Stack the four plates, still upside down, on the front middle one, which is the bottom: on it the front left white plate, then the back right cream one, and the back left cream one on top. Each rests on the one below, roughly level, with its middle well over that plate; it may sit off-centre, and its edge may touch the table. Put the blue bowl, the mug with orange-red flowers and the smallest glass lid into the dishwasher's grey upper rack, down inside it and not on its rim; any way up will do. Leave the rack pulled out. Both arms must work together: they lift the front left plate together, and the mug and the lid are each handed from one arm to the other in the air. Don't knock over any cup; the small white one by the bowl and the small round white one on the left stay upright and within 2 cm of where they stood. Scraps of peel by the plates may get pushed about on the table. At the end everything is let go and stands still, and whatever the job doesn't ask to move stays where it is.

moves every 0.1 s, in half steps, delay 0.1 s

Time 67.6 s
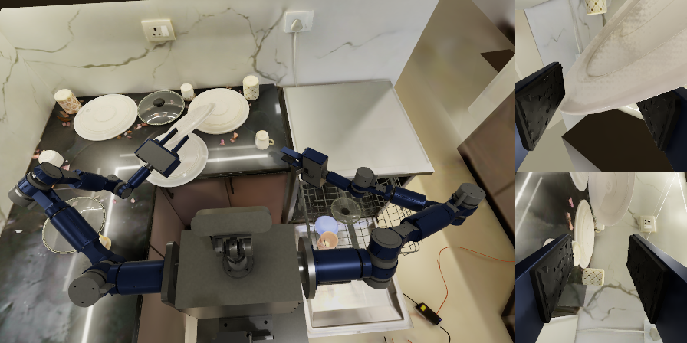C558 R525725411422513561490401509040e650696336 L423720434557492582418489556051e353664347

L538518528420526437500
L548522537400530426500
L559524546379532412500e538454504
L573528557360530401500e556442509
L586532566339530390500e573432515
L603540577319526378500e593422520
L621544588298520367500e617412527
L642554601281512354500e644404535
L663564614261504343500e674398543
L694580630248492326500e705402553
L723594644233482311500e735406563
L756612662224474292500e760426578
L791632681216464274500e783448590
L815646690212460262500e796466601
L836660701209456247500e812486608
L836660701209456247500e812486608
L836658701209456247500e812486608
L836658701209456247500e812486608
L836658701209456247500e812486608
L836660701209456247500e812486608
L836658701209456247500e812486608
L836660701209456247500e812486608
L836658701209456247500e812486608
L836660703209456247500e812486608
L836658701209456247500e812486608
L836658701209456247500e812486608
L836660701209456247500e812486608
L836660701209456247500e812486608
L500500500500500500500
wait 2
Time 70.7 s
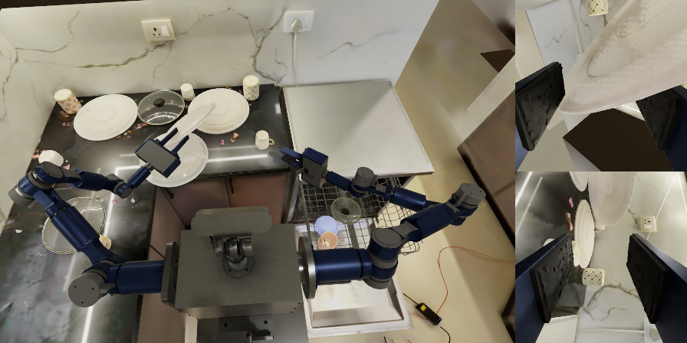C558 R525725411422513561490401509040e650696336 L423721434558492581419488557051e354664348

hold
hold
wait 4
L500500500515492521460
L498500500531486544460
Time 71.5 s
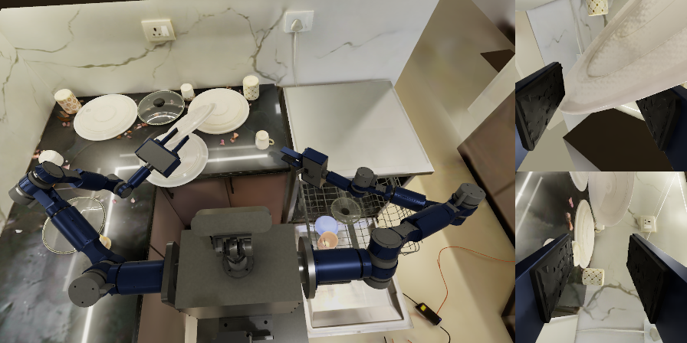C558 R525725411422513561490401509040e650696336 L423721434557492582418485556049e355664348

L500498500543484557460
L500496500546482561462
L500500500544480561470
L500498500542482559477
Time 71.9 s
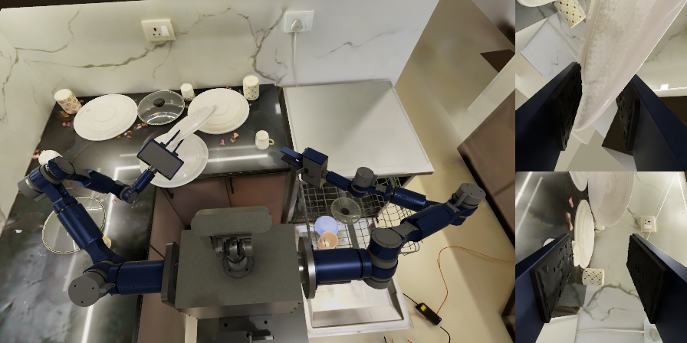C558 R525725411422513561490401509040e650696336 L423721434549489586427440534022e361664352

L500496500537486550481e521514515
L500498500531486542485e515516513
L500498500516492525488
L500498500505498510490
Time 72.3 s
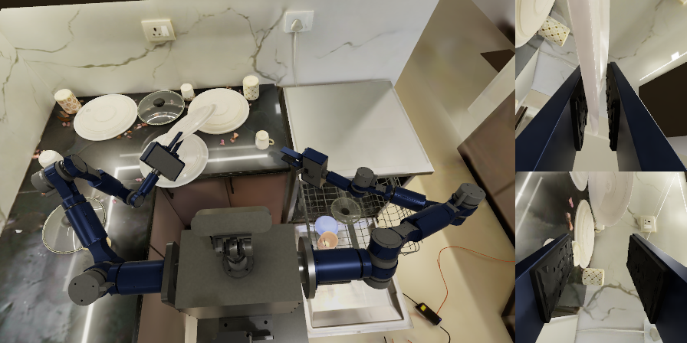C558 R525725411422513561490401509040e650696336 L423722434544484588448416511010e366667356

L500496500504500506490
L500496500506500506490
L500498500506498504490
L500496500504498504490
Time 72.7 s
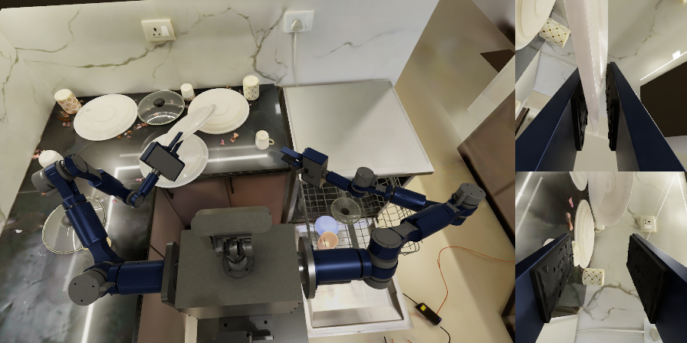C558 R525725411422513561490401509040e650696336 L423722434544484588449415510010e367667356

hold
hold
hold
hold
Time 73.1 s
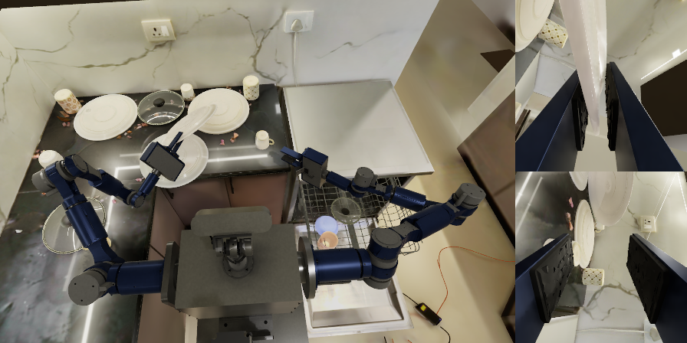C558 R525725411422513561490401509040e650696336 L423722434544484588450414509010e367667356

L504500498502496506491
L508498495501494510491
L515496489503488518492
L521494485504482528492
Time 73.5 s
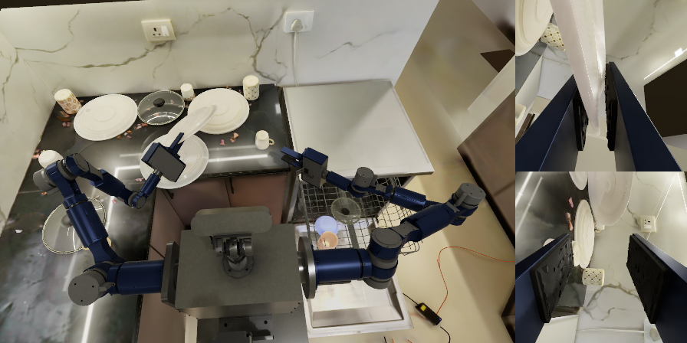C558 R525725411422513561490401509040e650696336 L424722433542486590455411507009e369666357

L521500477504474532492
L520504471504468534492
L512514467502466532492
L504520464502466528492
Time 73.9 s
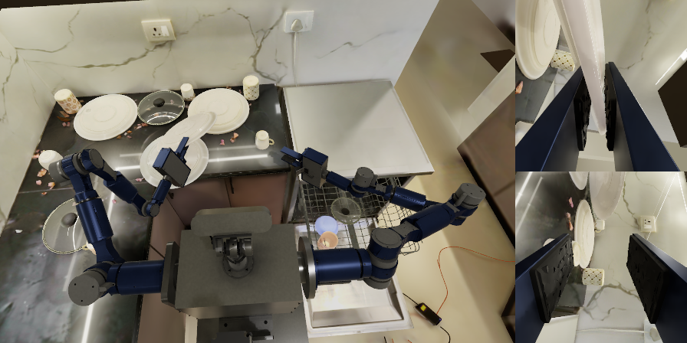C558 R525725411422513561490401509040e650696336 L429722427524492597475403499008e381664360

L500522464502466526492
L500524464500466526492
L494532462500464526492e557572516
L489540457500462524492e555588513
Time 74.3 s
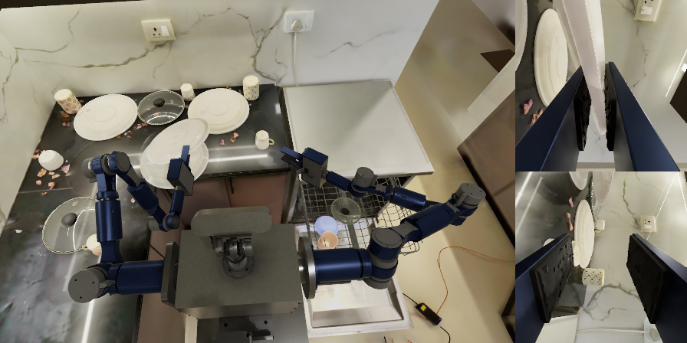C558 R525725411422513561490401509040e650696336 L428727420499493600494400493008e395674364

L488544463499466518492
L488544469499474516492
L493544482501486510492
L499546492501494508492
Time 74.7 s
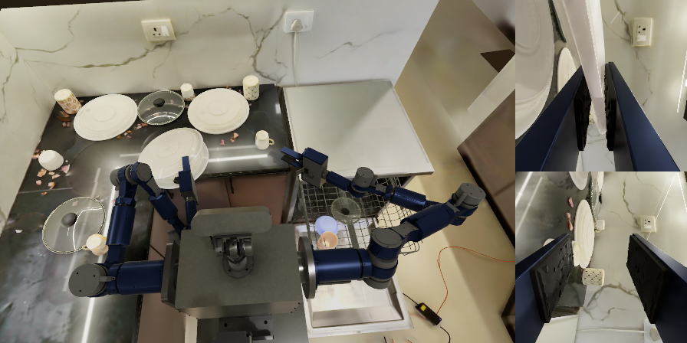C558 R525725411422513561490401509040e650696336 L426736413478491597505400492008e405690365

L500534496500498506492
L500528498
L500514500
L502504500
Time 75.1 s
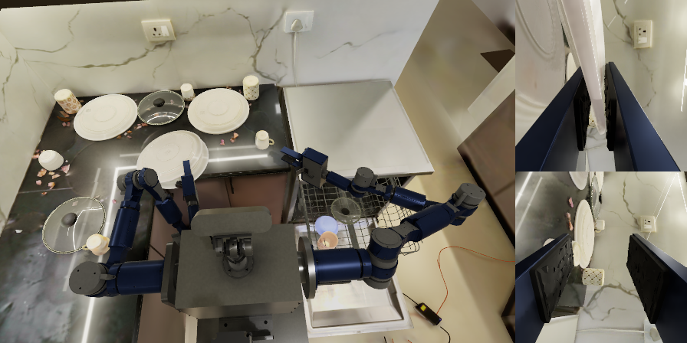C558 R525725411422513561490401509040e650696336 L425741412477489597510401491008e407696365

hold
hold
hold
L500492500498500500540
L502482498494500498540
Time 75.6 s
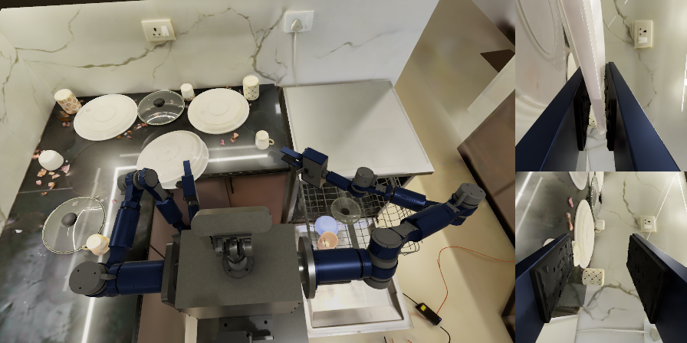C558 R525725411422513561490401509040e650696336 L426742412477490597509401492017e406695365

L500488502470498492533
L496500508451498487512
L493504512443498482500
L493512512439498480500
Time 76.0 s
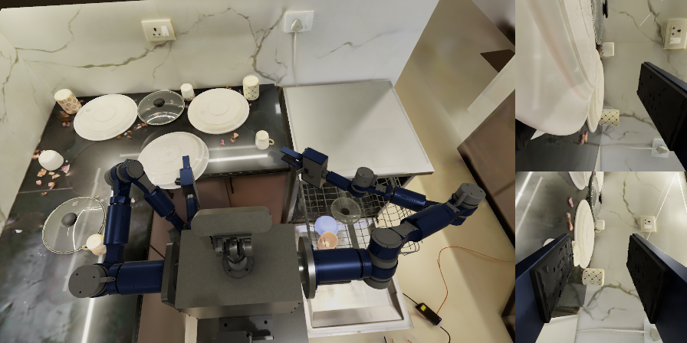C558 R525725411422513561490401509040e650696336 L426742413477519595499402519059e397683364

L494516508445498481500
L496520504451498483500
L520518499472498492500
L546516495
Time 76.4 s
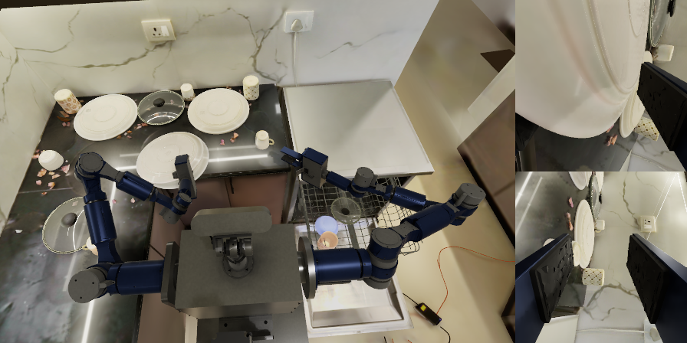C558 R525725411422513561490401509040e650696336 L426746414480556580486417554059e381669360

L547518483e549524515
L536518472e541526513
L528514474
L525510478
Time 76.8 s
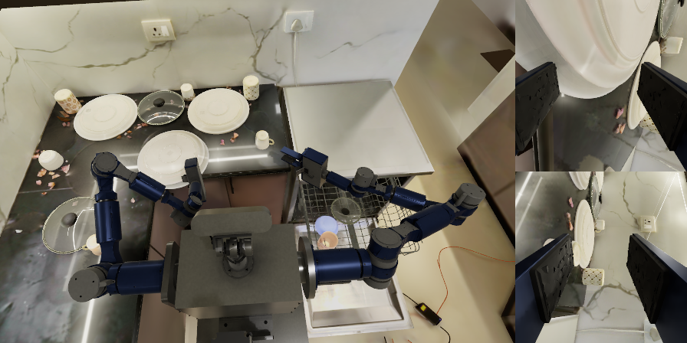C558 R525725411422513561490401509040e650696336 L435749410480557580485418555059e389671362

L521502479
L519496481
L511498491
hold
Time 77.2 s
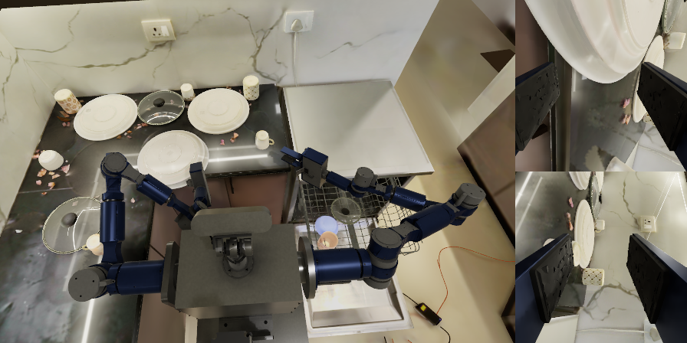C558 R525725411422513561490401509040e650696336 L440750406481557580485418555059e395672363

hold
hold
L490500493500496502500
L485502487500492502500
L468504474500482500500
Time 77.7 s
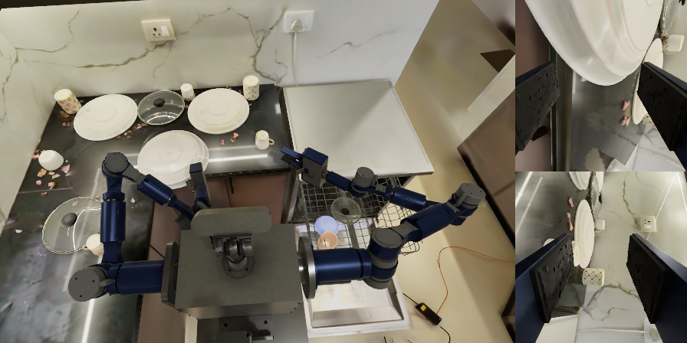C558 R525725411422513561490401509040e650696336 L438750405478557579485418555059e396672363

L450504463500474500500
L435504452500466502500
L425506445500458502500
L429508453502458502500
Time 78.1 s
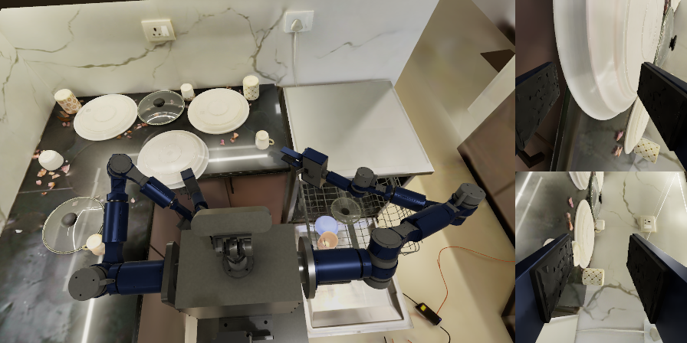C558 R525725411422513561490401509040e650696336 L426751397461556573472417549059e398675363

L434508464502462504500
L442508472502464504500
L449508481504464504500
L466506498504476504500
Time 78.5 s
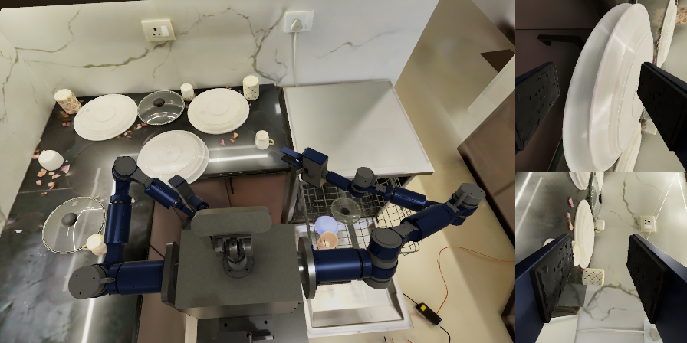C558 R525725411422513561490401509040e650696336 L413752389440554559461416537059e399680364

L481502511502490502500
L489500521
L492500530e484504501
L492500532e484504501
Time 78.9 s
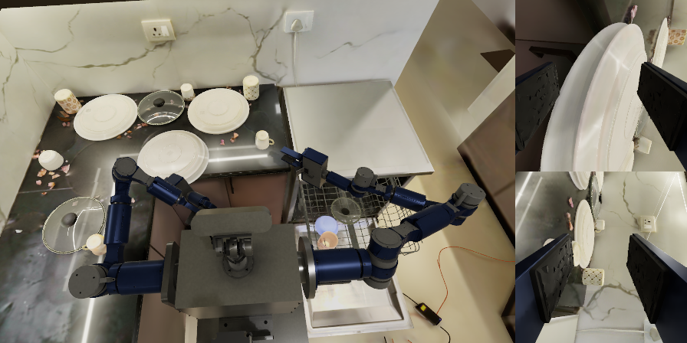C558 R525725411422513561490401509040e650696336 L408753392434552554459415533059e398681364

L492500530
L494500530
L494502528
L495500522
